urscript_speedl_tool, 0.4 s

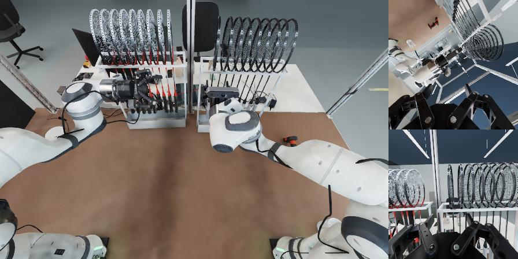R 119 508 635, 2 -2 100, 100 1 -2, 88. L -110 449 512, 100 -6 2, -5 -55 83, 88. Camera 1116, 2 81 58, 100 -3 0

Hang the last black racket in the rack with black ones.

halt
